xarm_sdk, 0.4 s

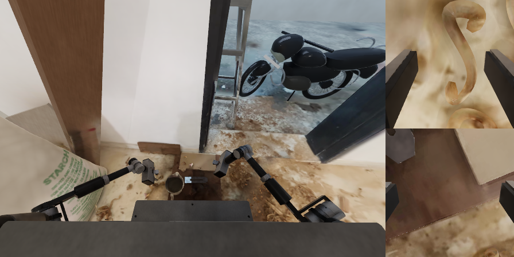R 506 -163 140, 12 23 -97, 91 -42 1, 60. L 487 270 28, 5 -25 -97, -98 -20 0, 39. Base. Camera 145 1 1020, 63 0 -77, 0 -100 0
right.set_servo_cartesian([505.7, -162.5, 139.9, 179.4, -15.1, 65.2])
right.set_gripper_position(622)
left.set_servo_cartesian([487.3, 269.8, 28.0, 179.8, -14.6, -78.4])
left.set_gripper_position(399)
base.move(0.0, 0.0, 0.0)

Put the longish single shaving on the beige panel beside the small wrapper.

right.set_servo_cartesian([505.7, -162.5, 139.9, 179.3, -15.1, 65.2])
right.set_gripper_position(621)
left.set_servo_cartesian([491.5, 272.5, 17.6, 179.5, -14.4, -78.4])
left.set_gripper_position(392)
